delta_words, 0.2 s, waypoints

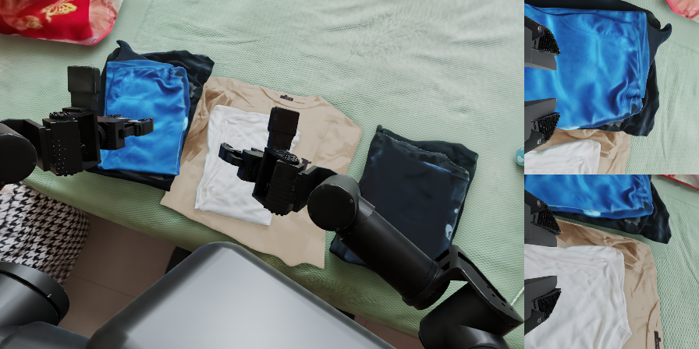R -55 824 239, -38 79 49, 89 45 -4, 34. L -289 800 301, 16 86 49, 99 -10 -14, 34. Camera 935, 0 98 22, 100 0 0

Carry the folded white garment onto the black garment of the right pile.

R right 43 up 4 away 5 cw 4 tipright 4 open 1 L right 34 up 2 near 56 cw 3 open 1
